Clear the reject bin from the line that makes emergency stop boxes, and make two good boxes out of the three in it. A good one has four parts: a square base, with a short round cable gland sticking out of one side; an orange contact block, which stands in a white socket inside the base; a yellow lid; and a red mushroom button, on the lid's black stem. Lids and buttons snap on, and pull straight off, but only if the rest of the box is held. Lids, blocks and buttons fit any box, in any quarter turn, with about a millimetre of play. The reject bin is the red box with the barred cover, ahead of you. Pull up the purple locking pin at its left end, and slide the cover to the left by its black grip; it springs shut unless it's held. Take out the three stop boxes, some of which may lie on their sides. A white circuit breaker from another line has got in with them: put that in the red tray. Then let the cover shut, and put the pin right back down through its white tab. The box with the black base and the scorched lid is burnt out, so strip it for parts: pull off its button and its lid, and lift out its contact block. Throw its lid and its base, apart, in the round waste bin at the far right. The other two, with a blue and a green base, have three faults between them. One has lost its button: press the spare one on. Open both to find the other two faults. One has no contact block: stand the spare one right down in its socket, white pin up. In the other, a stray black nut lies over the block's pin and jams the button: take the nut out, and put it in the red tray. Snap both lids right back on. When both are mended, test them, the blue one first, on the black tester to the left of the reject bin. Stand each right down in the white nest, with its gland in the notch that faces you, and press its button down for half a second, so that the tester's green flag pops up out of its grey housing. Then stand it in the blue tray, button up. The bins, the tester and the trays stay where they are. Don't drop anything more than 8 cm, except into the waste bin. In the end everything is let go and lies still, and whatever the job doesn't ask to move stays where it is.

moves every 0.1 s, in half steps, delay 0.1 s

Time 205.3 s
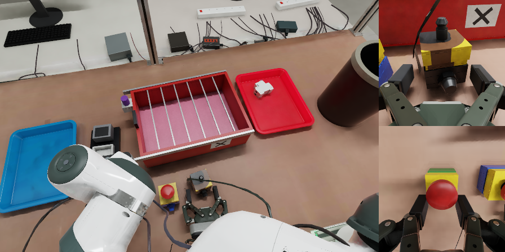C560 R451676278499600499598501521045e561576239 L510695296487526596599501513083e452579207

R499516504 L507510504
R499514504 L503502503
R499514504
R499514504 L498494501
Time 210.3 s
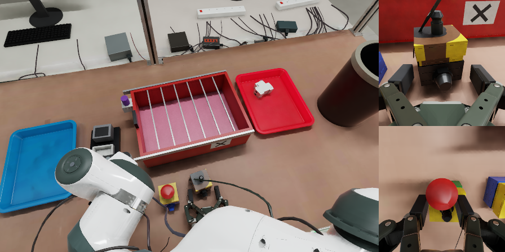C560 R448683282498600502598502522044e559582242 L511696296487526596599500513083e453581207

R508450494
R512448495497502495490
R516434496497502495490
R519422497497504495490
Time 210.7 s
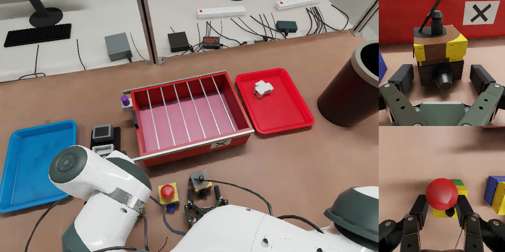C560 R447680281497600502597502523044e559581242 L511696297488526596599500513083e453581207

R543412500497504495490
R568406507497504495490e544412480
R595418507497504495490e557394469
R620436505496502493490
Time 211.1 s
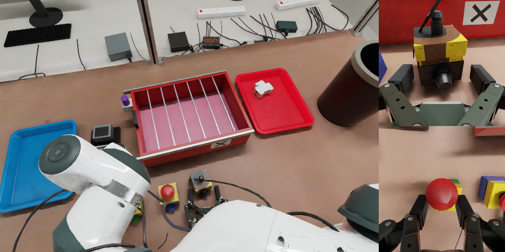C560 R448670284497600503597502522044e561577242 L511696297488526596599500513083e453581207

R635456496491502494490
R637470495491502496490
R639478497493500496490
R639484495493500496490
